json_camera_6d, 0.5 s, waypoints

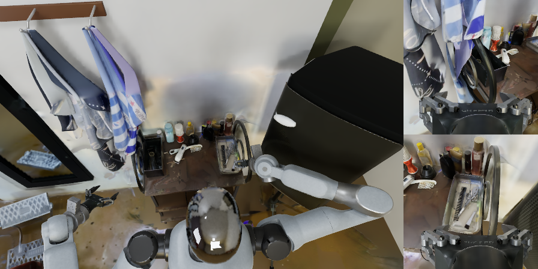R 224 137 1196, -11 3 99, 98 -19 11, 102. L -450 264 1103, 25 -29 92, 95 28 -17, 102. Camera 1277, 0 -57 -82
{"right": {"position": [0.224, 0.137, 1.196], "rotation": [-0.189, -0.982, 0.008, 0.976, -0.187, 0.110], "gripper": 0.102}, "left": {"position": [-0.450, 0.264, 1.103], "rotation": [0.206, -0.914, -0.349, 0.945, 0.278, -0.172], "gripper": 0.102}}

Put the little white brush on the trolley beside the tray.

{"right": {"position": [0.211, 0.137, 1.214], "rotation": [-0.473, -0.878, -0.067, 0.876, -0.477, 0.073], "gripper": 0.032}, "left": {"position": [-0.450, 0.265, 1.103], "rotation": [0.206, -0.915, -0.347, 0.945, 0.278, -0.172], "gripper": 0.102}}
